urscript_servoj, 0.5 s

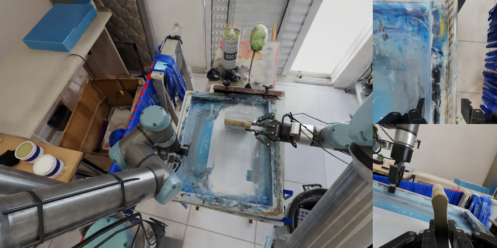R joints 71 -59 119 -88 -16 7, 496 -38 76, 8 99 -13, 94 -3 34, 22. L joints 58 -96 148 -145 -88 -37, 341 236 29, 7 1 -100, -8 100 0, 57. Camera 58 16 775, 49 24 -84, 25 -96 -13
servoj([1.2388, -1.0284, 2.0843, -1.5341, -0.2858, 0.1197]) # right
rq_move(191) # right
servoj([1.0072, -1.6758, 2.5824, -2.5332, -1.5277, -0.6373]) # left
rq_move(90) # left

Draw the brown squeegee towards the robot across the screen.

servoj([1.2336, -1.0456, 2.1076, -1.5362, -0.2909, 0.1092]) # right
rq_move(255) # right
rq_move(91) # left
